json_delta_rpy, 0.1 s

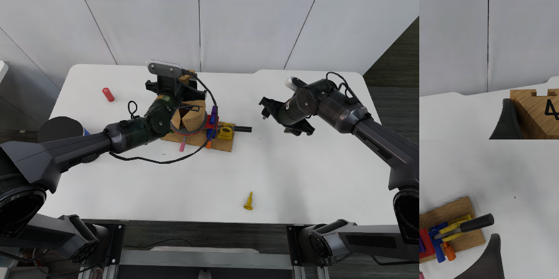R 326 -216 205, 29 5 -96, -50 -84 -20, 71. L 421 67 297, 93 -24 -28, -24 -97 5, 54. Camera -12 3 765, 44 -2 -90, 0 -100 2

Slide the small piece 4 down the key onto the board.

{"left": {"position": {"x": -0.3, "y": 0.7, "z": -3.3}, "rotation": {"roll": 0.1, "pitch": 0.0, "yaw": 0.4}, "grip": 0.13}}
